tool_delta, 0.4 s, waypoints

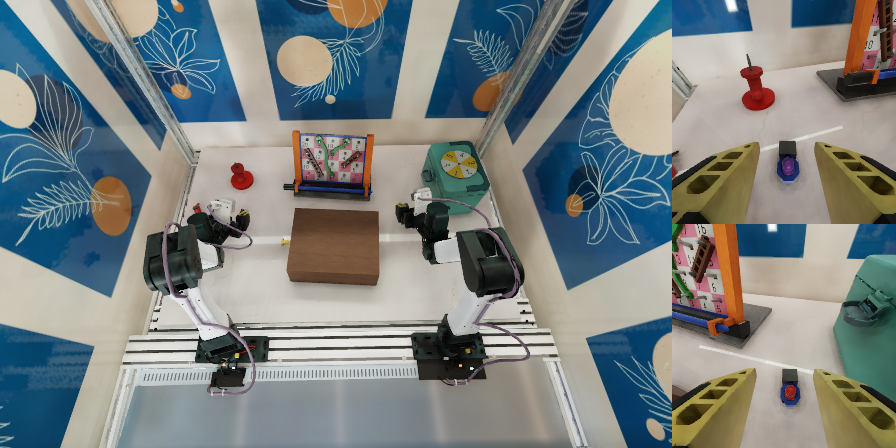R 234 885 584, -24 36 90, 97 1 25, 55. L -338 903 568, 25 34 91, 96 1 -26, 53. Camera 973, -1 87 50, 100 1 0

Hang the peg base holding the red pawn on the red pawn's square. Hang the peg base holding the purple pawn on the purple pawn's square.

R484508509500502499501 L499500500500500500501
